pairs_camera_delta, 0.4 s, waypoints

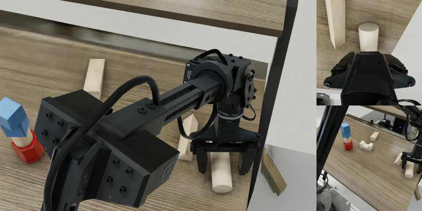R 97 86 622, 0 82 58, 100 1 -2, 50. Camera 588, 0 -58 -81

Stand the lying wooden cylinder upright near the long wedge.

position x=+0 y=+7 z=+10 grip=-41
